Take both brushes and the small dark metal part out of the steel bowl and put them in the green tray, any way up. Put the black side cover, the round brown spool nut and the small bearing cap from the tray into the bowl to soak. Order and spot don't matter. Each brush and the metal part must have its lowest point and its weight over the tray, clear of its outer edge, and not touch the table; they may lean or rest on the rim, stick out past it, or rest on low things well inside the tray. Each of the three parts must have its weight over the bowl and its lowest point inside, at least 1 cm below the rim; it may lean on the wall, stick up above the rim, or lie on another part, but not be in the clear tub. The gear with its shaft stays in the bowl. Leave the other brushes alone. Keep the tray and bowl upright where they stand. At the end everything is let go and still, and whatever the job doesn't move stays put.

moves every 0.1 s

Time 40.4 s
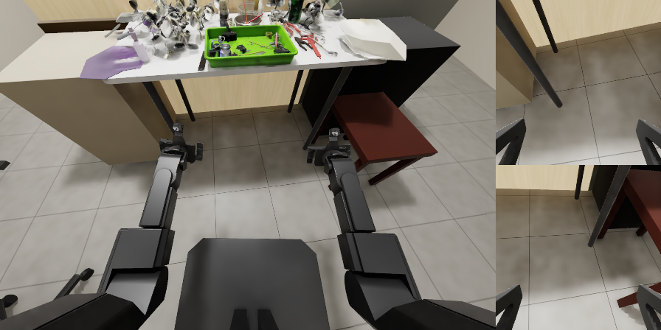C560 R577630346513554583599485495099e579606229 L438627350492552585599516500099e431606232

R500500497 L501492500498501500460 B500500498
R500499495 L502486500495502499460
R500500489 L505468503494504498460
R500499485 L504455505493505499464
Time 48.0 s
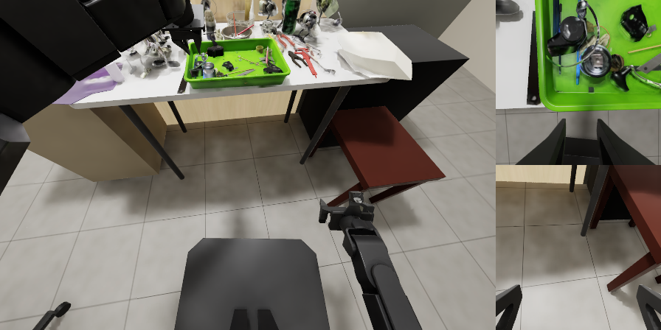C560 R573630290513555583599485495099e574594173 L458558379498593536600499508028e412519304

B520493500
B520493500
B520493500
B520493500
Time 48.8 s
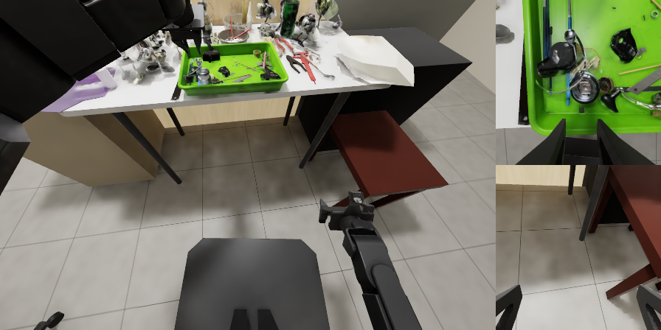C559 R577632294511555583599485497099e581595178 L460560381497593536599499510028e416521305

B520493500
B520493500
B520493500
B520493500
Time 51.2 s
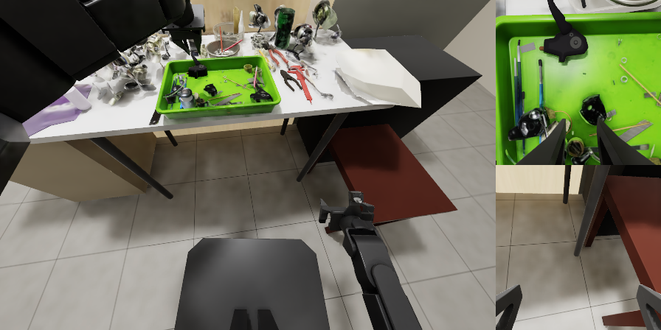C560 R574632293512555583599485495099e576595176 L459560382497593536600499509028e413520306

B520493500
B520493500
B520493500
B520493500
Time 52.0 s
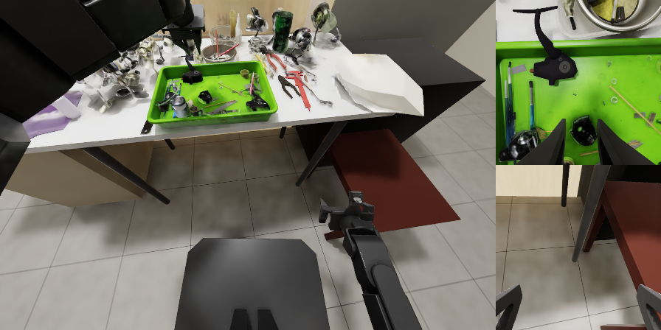C560 R575632294511555583599485496099e579595178 L459560382497593536600499510028e415520305

B520493500
B520494500
B520494500
B520494500
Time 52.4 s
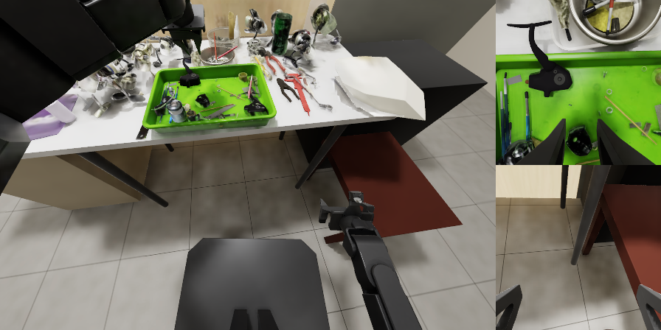C560 R578631292512555583599485496099e581594175 L462559380497593536600499509028e417520304

B520493500
B520493500
B520493500
B520493500
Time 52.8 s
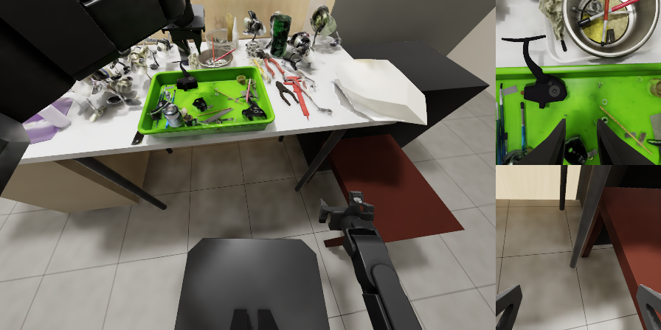C560 R577631292512555583599485495099e580594176 L462559381497593536600499509028e417519305

B520493500
B520493500
B520493500
B520493500
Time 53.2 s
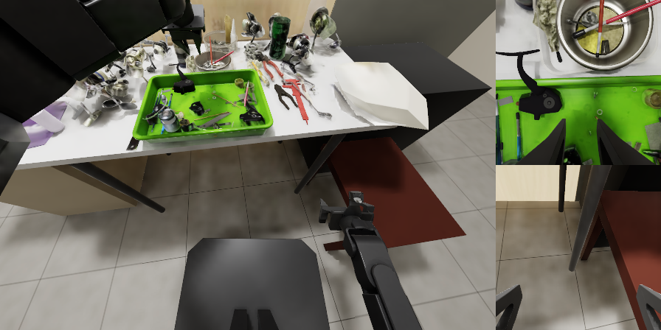C560 R574630295511555583599485496099e578594179 L458559383497593536600499510028e414519307

B520493500
B520493500
B520493500
B520493500
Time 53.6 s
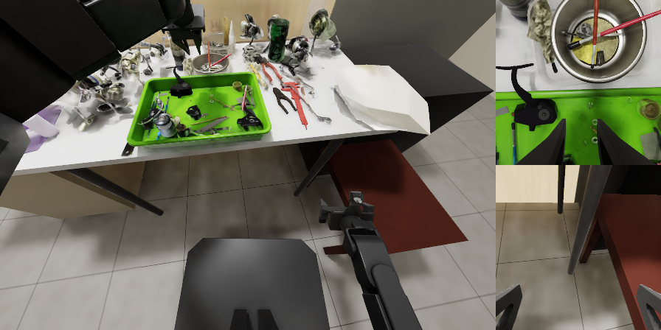C559 R572633293512555583599485495099e574597176 L457561382497593536600499508028e411522306

B520493500
B520493500
B520493500
B520493500
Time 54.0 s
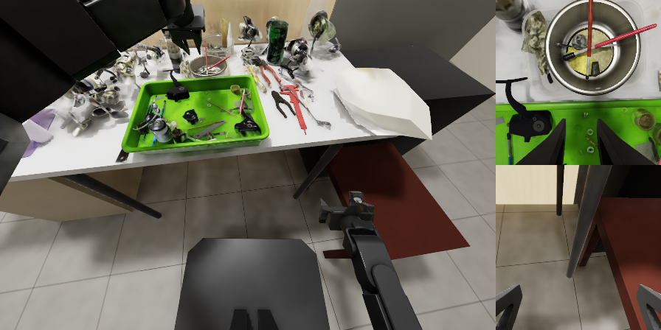C560 R574631294512555583599485496099e577594178 L458559383497593536600499509028e414519306

B520493500
B520493500
B520493500
B520494500
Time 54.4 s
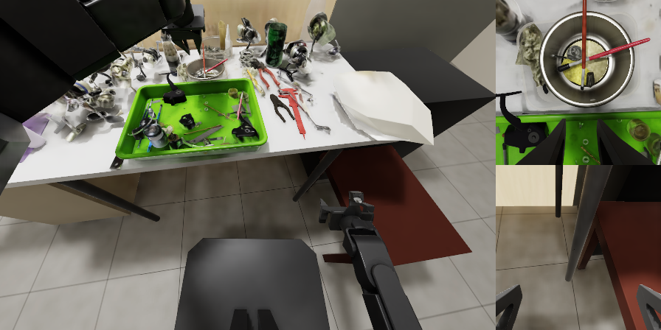C559 R578630297512555583599485496099e581594181 L462559386497593536600499509028e417519309

B520494500
B520494500
B520493500
B520493500
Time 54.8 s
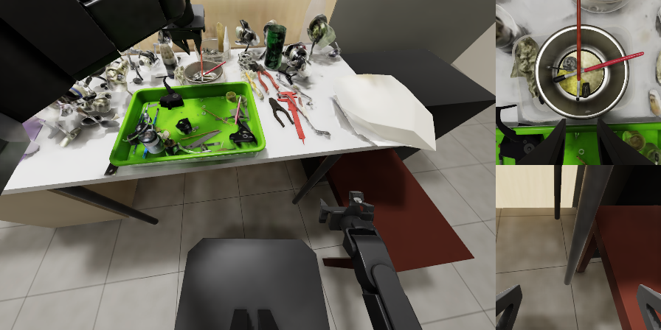C560 R578632293513555583599485495099e580595177 L463560383497593536600499508028e418520307

B521493500
B521493500
B520493500
B520493500
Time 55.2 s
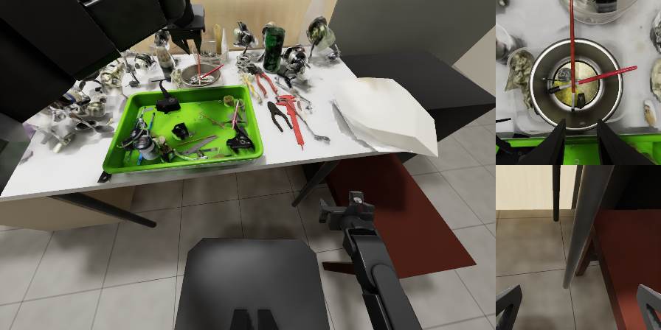C560 R578631292513555583599485495099e580595176 L463560381497593536600499508028e418520306

B520493500
B520493500
B520493500
B515495500
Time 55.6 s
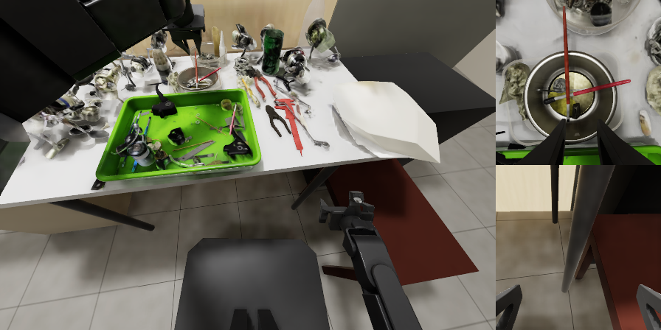C559 R577629293513555583599485495099e579593176 L462557382497593536600499508028e416518306

B511496500
B506498500
hold
hold
